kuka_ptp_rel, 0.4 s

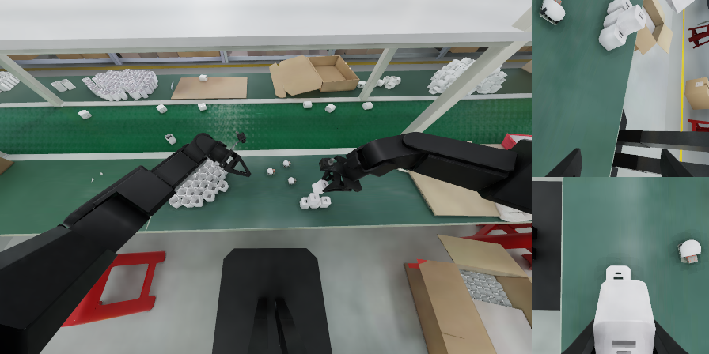R joints -52 55 78 -104 -52 40 45, 436 -168 167, -1 46 -89, 100 2 0, 33. L joints 34 -28 -46 67 102 -36 -86, 497 93 148, -40 -78 -48, -58 -19 79, 51. Torso joints 40. Base. Camera 216 24 602, 50 0 -86, 0 -100 -1

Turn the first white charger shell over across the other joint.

R: PTP_REL {A1 -1.97, A2 -4.56, A3 7.47, A4 -1.56, A5 0.14, A6 -8.89, A7 24.63}
R: GRIP(26.3)
L: PTP_REL {A1 10.26, A2 -2.44, A3 -11.59, A4 -2.67, A5 -14.67, A6 -20.92, A7 -1.06}
L: GRIP(49.6)
